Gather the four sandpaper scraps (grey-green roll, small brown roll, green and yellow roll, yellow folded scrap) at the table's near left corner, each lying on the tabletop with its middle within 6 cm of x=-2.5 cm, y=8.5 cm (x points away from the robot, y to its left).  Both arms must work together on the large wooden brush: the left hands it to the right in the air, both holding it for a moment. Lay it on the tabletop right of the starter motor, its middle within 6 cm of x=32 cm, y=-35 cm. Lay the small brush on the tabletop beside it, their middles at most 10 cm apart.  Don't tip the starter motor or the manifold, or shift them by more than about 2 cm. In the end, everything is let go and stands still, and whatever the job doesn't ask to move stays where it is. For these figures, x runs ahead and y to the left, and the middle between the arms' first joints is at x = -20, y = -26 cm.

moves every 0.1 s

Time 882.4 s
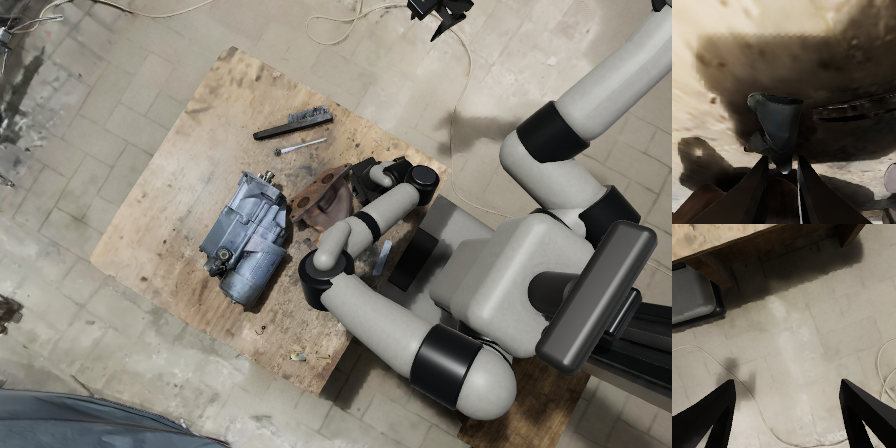C585 R540710375468591472434500575061e604615331 L506752290467593482549501413015e491661243

L501501501500500500493
L500501501500500500495
L500502501500500500495
L499501502501500500495
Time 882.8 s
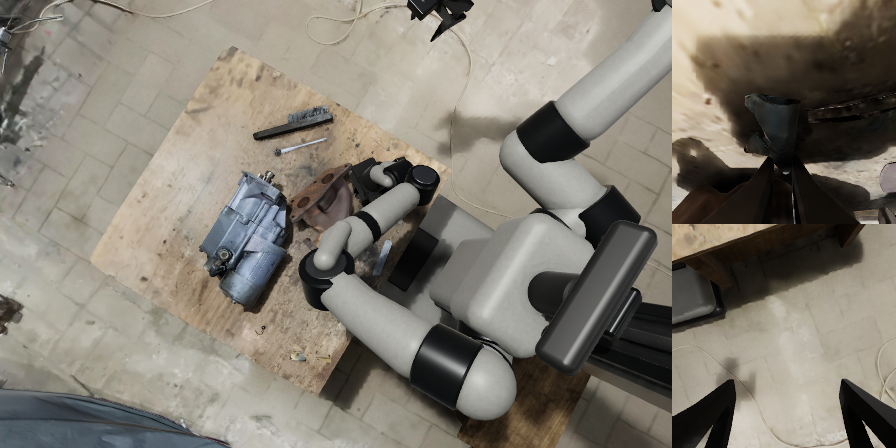C585 R540710375468591472434500575061e604615331 L507752290467593481550500413010e491661243

L499501502501501500495
L499501502501501500495
L500501502501501500506
L502495504
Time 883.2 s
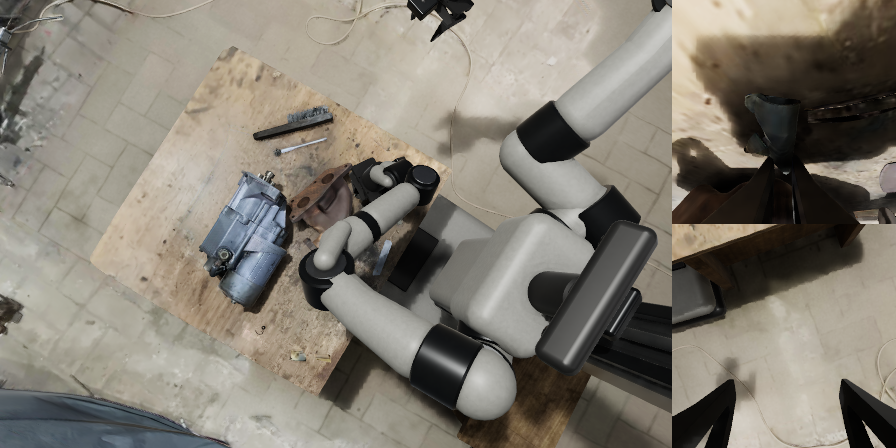C585 R540710375468591472434500575061e604615331 L507752290467593481550500413010e491660243

L505488505
L508469507502503498500
L511453509502504497500
L503439504502506496500
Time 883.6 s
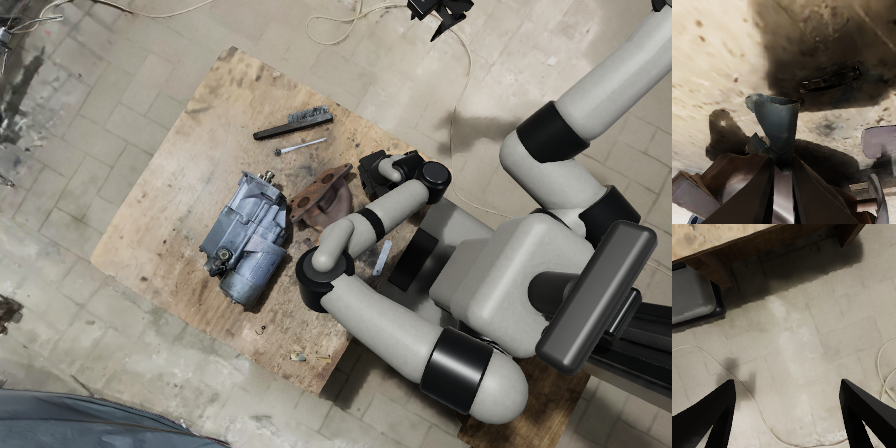C585 R540710375468591472434500575061e604615331 L512739293470594486544501410010e489651241

L496434496502508496500
L484447471502509496500
L475463451502509496500
L468481435501507496500e493456411
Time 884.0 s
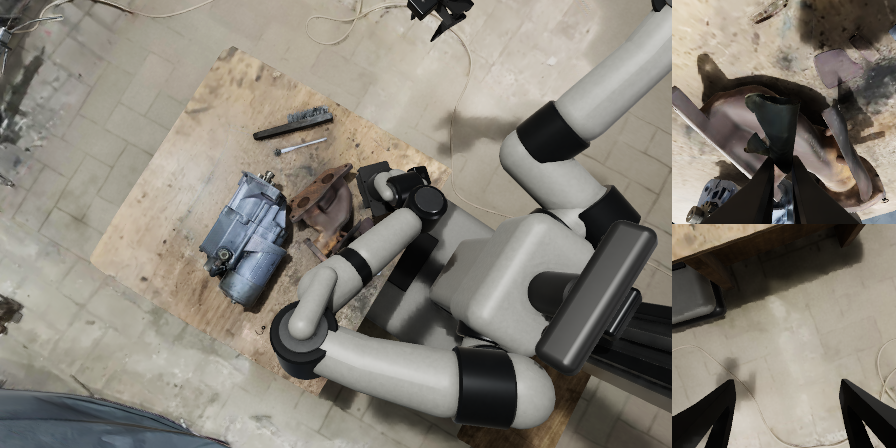C585 R540710375468591472434500575061e604615331 L508721280477597492529500404010e485633220

L465487435502507497500e509455408
L466490435501506498500
L466491436502506500500
L463492439502506502500
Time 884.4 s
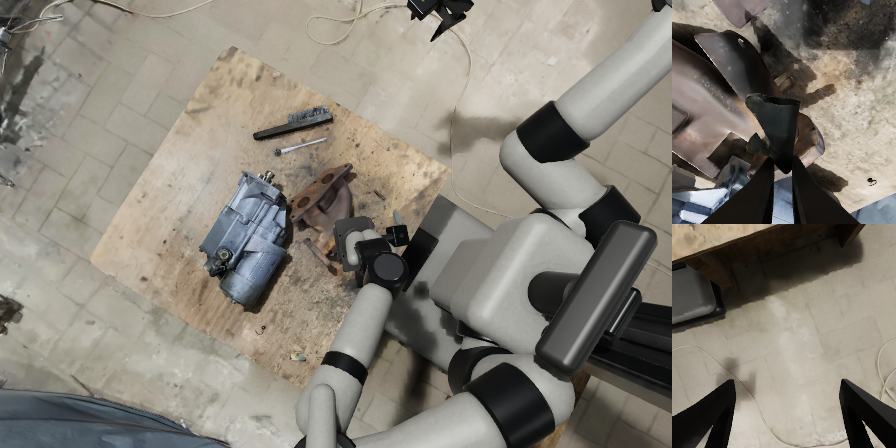C585 R540710375468591472434500575061e604615331 L497720253481598495517499401010e495619186

L464493439502506502500
L462494442502507504500
L457496440501506507500
L457498441501506508500
